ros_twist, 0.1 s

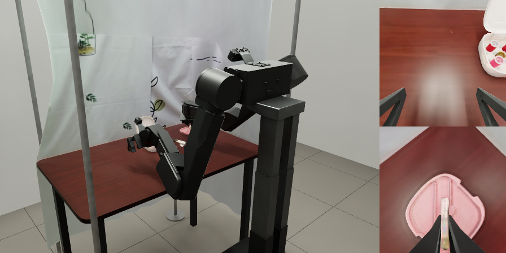R 616 -196 41, 37 -37 -85, -69 -72 1, 9. L 465 245 85, 77 0 -64, 0 -100 0, 97. Camera -768 982 699, 72 -61 -34, -65 -76 0

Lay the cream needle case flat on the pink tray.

right_twist: {linear: {x: -0.004, y: 0.000, z: -0.001}, angular: {x: 0.00, y: 0.00, z: 0.00}}
right_gripper: {position: 0.000}
left_twist: {linear: {x: 0.000, y: 0.000, z: 0.000}, angular: {x: 0.00, y: 0.00, z: 0.00}}
left_gripper: {position: 0.100}
